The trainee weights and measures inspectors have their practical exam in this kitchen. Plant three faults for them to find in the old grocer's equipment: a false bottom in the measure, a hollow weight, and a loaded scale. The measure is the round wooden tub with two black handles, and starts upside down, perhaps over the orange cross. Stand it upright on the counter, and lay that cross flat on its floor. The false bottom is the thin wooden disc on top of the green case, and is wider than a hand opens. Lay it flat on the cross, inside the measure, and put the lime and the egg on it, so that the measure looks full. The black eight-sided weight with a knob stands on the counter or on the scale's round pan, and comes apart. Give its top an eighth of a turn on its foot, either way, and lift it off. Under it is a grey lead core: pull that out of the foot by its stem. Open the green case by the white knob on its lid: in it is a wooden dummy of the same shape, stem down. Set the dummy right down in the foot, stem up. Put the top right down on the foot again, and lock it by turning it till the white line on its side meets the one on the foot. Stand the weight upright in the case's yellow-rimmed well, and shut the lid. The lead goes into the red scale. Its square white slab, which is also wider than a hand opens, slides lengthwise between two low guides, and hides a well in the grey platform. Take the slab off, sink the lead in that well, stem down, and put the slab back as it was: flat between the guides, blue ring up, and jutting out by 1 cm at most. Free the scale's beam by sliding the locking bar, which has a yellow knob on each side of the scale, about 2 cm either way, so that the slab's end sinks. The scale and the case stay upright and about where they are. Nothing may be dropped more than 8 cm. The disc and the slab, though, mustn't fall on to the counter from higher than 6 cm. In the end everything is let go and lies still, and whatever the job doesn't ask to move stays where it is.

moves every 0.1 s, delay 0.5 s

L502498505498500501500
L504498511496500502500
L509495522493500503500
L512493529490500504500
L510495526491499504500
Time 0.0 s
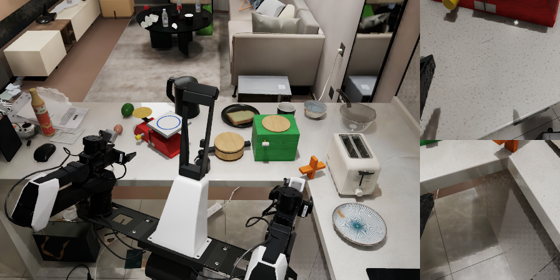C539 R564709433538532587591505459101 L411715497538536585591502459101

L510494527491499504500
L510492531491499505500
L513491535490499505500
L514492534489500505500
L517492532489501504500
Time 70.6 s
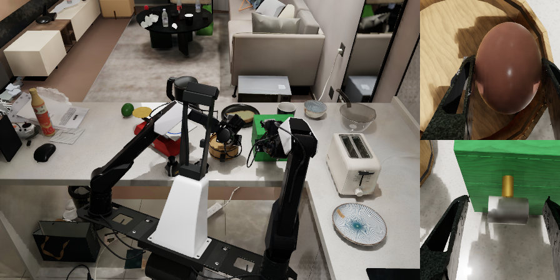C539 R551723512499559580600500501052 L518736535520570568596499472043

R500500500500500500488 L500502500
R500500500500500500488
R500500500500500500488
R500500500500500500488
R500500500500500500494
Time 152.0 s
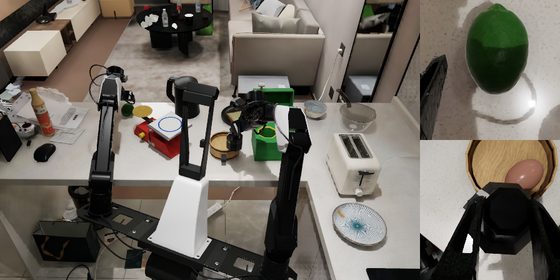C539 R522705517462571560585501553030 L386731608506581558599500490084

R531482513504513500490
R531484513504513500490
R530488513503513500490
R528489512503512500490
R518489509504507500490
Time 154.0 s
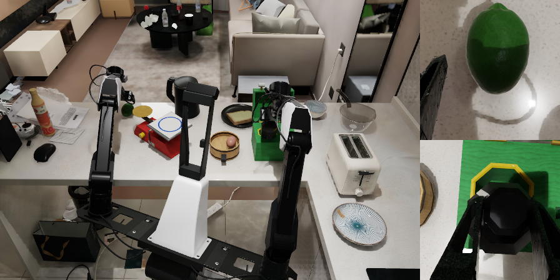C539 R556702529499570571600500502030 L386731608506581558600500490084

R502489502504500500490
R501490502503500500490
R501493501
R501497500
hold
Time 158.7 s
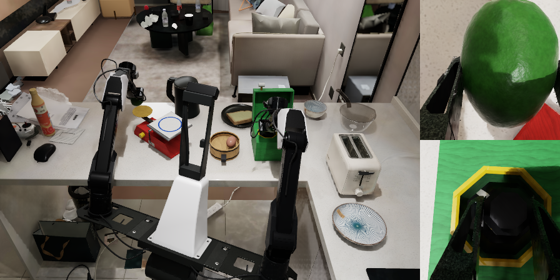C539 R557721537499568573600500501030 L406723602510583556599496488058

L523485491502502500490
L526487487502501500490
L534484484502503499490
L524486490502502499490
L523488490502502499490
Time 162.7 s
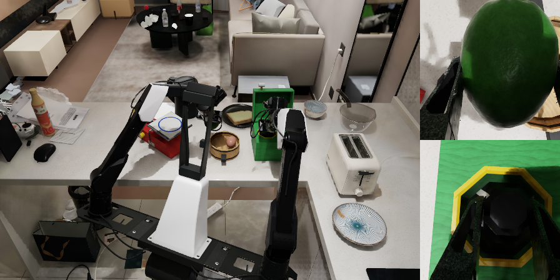C539 R557721537499568573600500501030 L498717544517581557596499472058

L504501498
L505502496500499500490
L505502496
L504502497
L502500499
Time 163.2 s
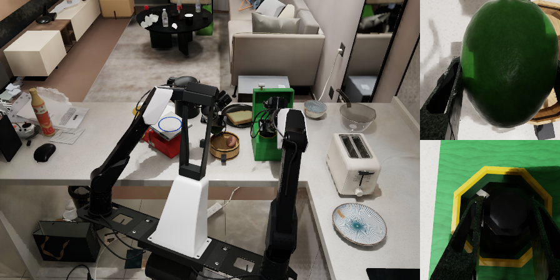C539 R557721537499568573600500501030 L501720541516581556596500472058

hold
hold
L500498501
L500499501
hold
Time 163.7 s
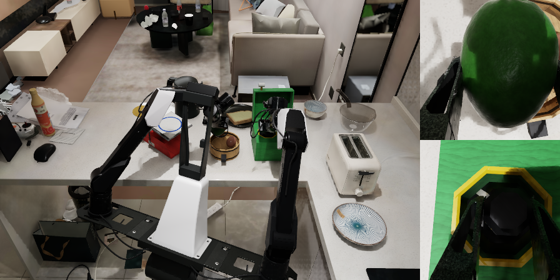C539 R557721537499568573600500501030 L503721538516582555596500472058

hold
hold
R500500500500501500525 L500505501
R501500500500501500525 L500509501
R500501499500500500521 L499519501499500501490
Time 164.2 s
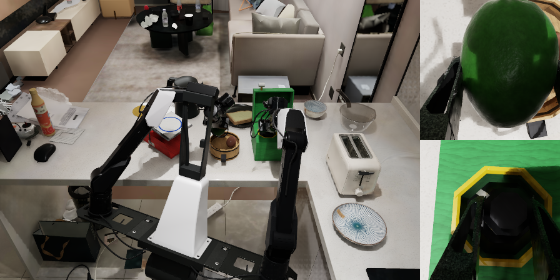C539 R557721537499568573600500501030 L503721539516582556596500473058

R500507497498500500505 L499525501
R500508497 L498527502
R500506498 L497527502
R500504498 L498520502
R500503499 L497515502
R500496498 L498508501
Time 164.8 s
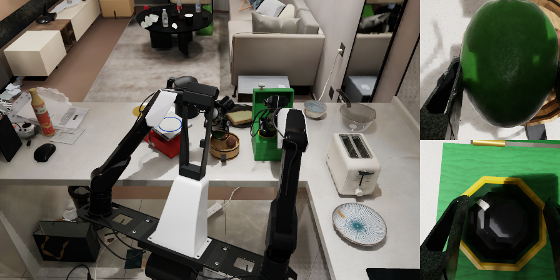C539 R557718538500566575600500501053 L505727538516582556596500472058

R499489497 L499503501
R499475500503500500500 L499501501499500500514
R499461504507500500500 L499501501499500500511
R499467504507500500500 L499501502500500500509
R497471511511500500500 L499502502
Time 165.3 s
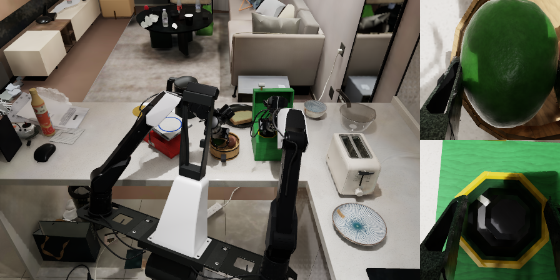C539 R557720537499568574600500501054 L504735538516582555596500472058

R495472520517500500500 L499502501
R493472524519500500500
R492474524519500500500
R492475524519499500500
R492477524519499500500
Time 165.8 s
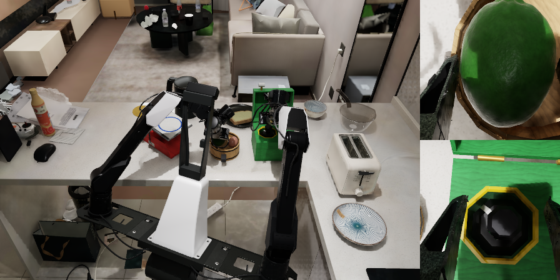C539 R556707539499561580600500501054 L504735539516582555596500473068

R492478524519499500500 L499495499
R491478524518499500500 L499490499
R493484520514500500500 L499477497
R494489515510500500500 L500466496
R496496508505499500500 L499459497
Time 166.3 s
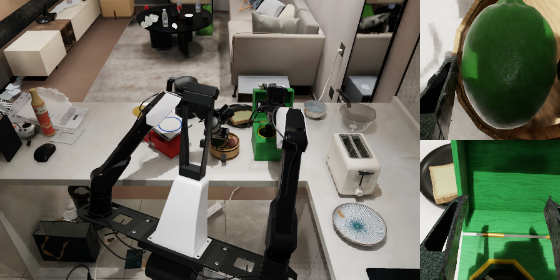C539 R554692551500530595600500500054 L504735539516582555596500473068

R498500503 L496459497
L489462499
L487467501
L490477502
L491482501
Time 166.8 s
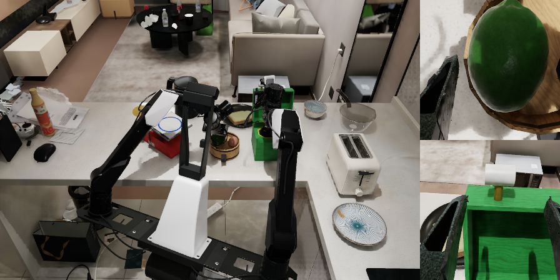C539 R551685559499509600600500501054 L502726538515583554596501473068

L490484501
L490484501
L491485502
L493488501
L495490501
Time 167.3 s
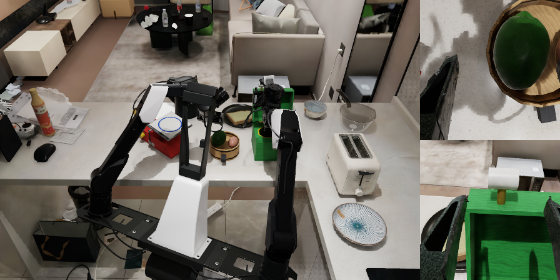C539 R551685559499508600600500501054 L497714538515582555596500473068

L495491501
L495491501
L495491501
L495492501
L497494501
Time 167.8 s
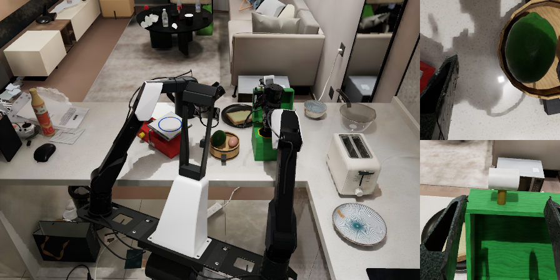C539 R551685559499508600600500501054 L493709538515582555596500472068

L498496501
L499498500
hold
L500498500
L500498500
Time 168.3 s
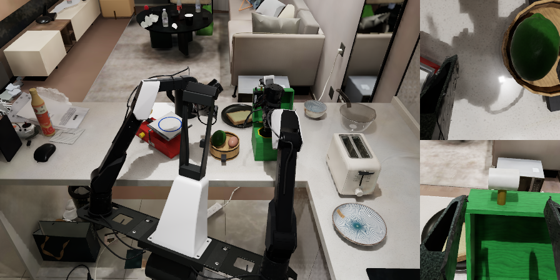C539 R551685559499508600600500501054 L491706539516582555596500472068

L500498500
hold
R500500506
R499500512
R499503521
R499506527499501499500
R499508524
R498509519
R498507511
R499505505
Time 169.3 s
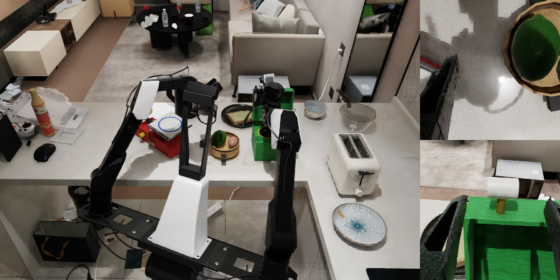C539 R551683563499507600600500501054 L491706539516582555596500473068

R500503501499500500460
R500501500499500500460
R500499500500500500460
R500499500500500500474
R500500500500500500474
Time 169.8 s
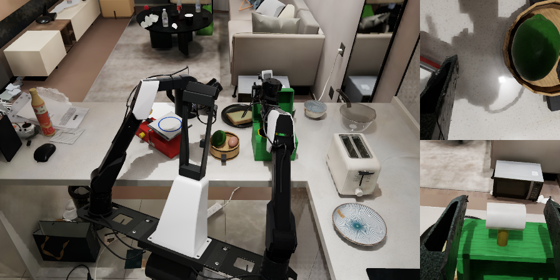C539 R551685570499508600600499501054 L491706539516582555596500472068

R500499500500500500474
R500498493499500500490
R501497487497500500490
R501496474494500500490
R501495465492500500490
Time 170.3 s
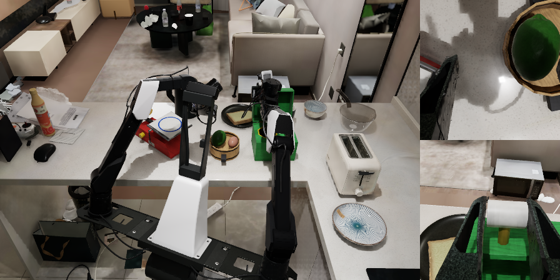C539 R551686571499508600600499501026 L491706539516582555596500472068

R501496472493500499490
R501497471494500499490
R501499466493500500490
R501501471493500500490
R501504470493500499490
R501505465493501499490
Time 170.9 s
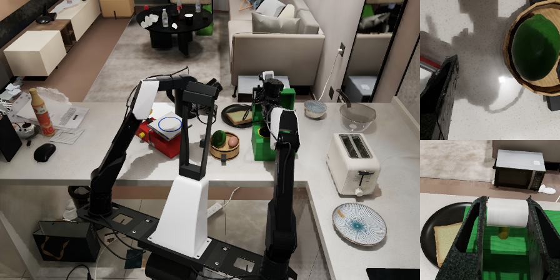C539 R551684560499515599600500501026 L491706539516582555596500472068

R501506471494500500490
R501509471493500499490
R501512467493500499490
R501511472494500499490
R501515473493500499490
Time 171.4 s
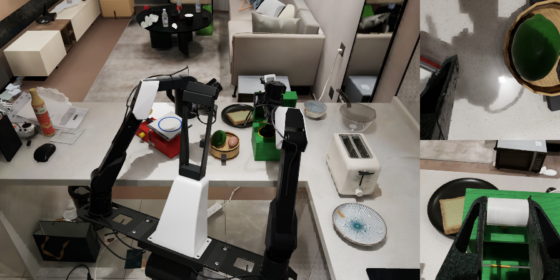C539 R551685547499524597600500501026 L491706539516582555596500472068

R501519470492500500490
R501516475493500500490
R500519476493500499490
R500524473493500499490
R501520477494500499490
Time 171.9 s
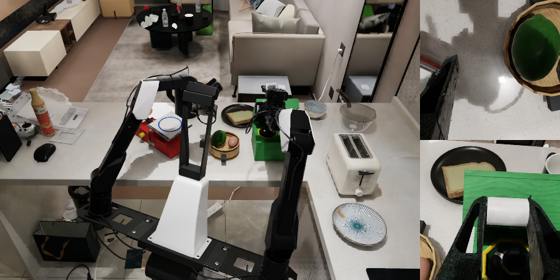C539 R551690535499533594600500501026 L491706539516582555596500472068

R501524479493500500490
R501529478492500500490
R500525481493500499490
R499528483492500499490
R500534483491500500490
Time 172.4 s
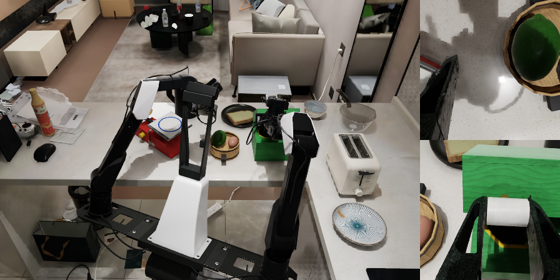C539 R551699524499542591600500501026 L491706539516582555596500472068

R500531485492500500490
R500532487492499500490
R500536488491499500490
R500536489491500499490
R500529492492500500490
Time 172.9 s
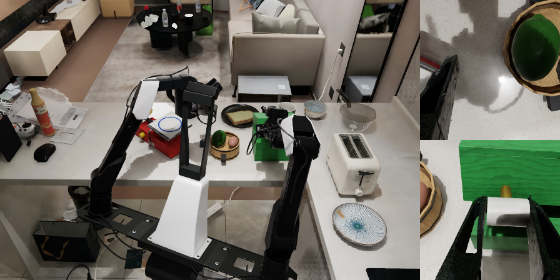C539 R551709517499549587600500501026 L491706539516582555596500472068

R499519495495500500490
R500513496496500499490
R499510497497499500529
R500509497497499500529
R500507497498500500524
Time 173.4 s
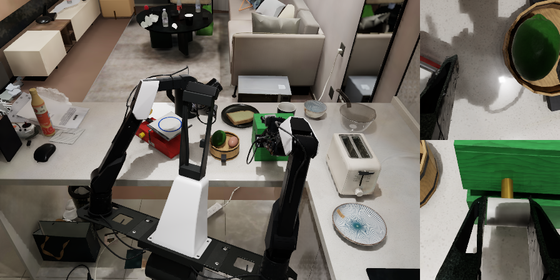C539 R551719514499556583600500501026 L491706539516582555596500472068

R500503498499500500506
hold
hold
hold
R501496496
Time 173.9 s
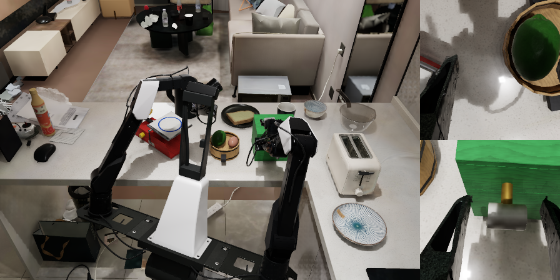C539 R551722513499559581600500501053 L491706539516582555596500472068

R501491493
R501479483
R500467475
R500460471
R500457472
R500466479
R500475486
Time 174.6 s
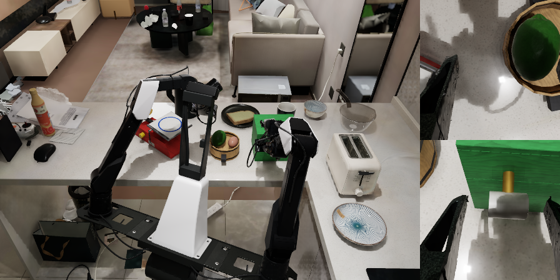C539 R551721509499561579600500502054 L491706539516582555596500472068

R500486493
R500493498
R500496500
R500497500
R500498500
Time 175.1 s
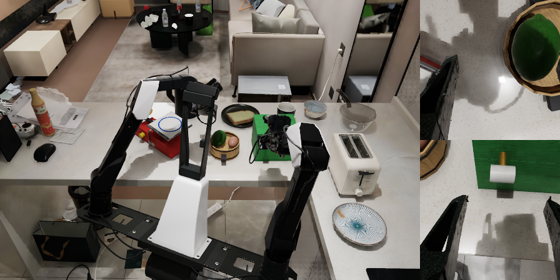C539 R551707498499560580600499502054 L491706539516582555596500472068

R500498500
R500498500
hold
hold
hold
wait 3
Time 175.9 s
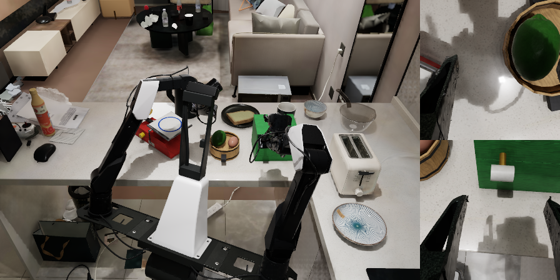C539 R551706498499559580600500502054 L491706539516582555596500472068

hold
hold
hold
hold
hold
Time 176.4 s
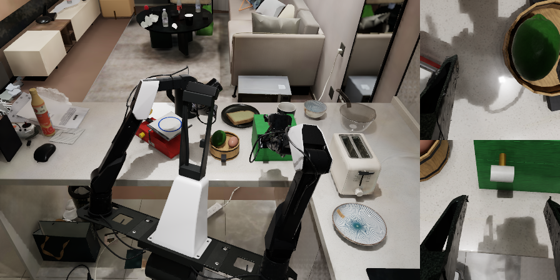C539 R551706498499559580600500502054 L491706539516582555596500472068

hold
hold
hold
hold
hold
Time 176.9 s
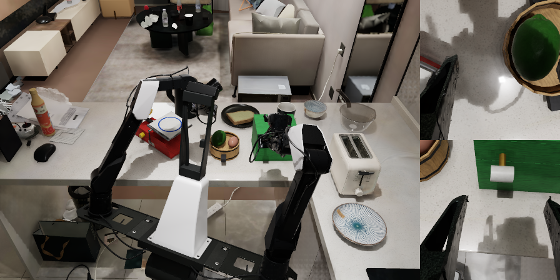C539 R551706498499559580600500502054 L491706539516582555596500472068

done
